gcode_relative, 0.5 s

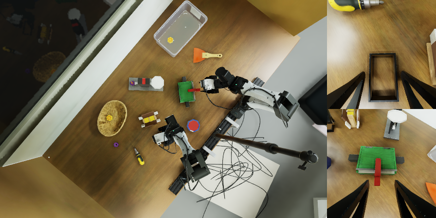R 271 -151 104, 53 50 -68, 73 -68 7, 49. L 266 239 21, 28 51 -82, 88 -48 -1, 69. Camera 314 157 1424, 4 -5 -100, -77 -64 0

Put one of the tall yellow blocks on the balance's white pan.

T1 G91 G1 X0.0 Y0.0 Z0.0 A0.0 B0.0 C0.0 S49.7
T2 G91 G1 X20.3 Y-11.2 Z82.4 A-1.2 B-1.8 C-0.5 S44.6
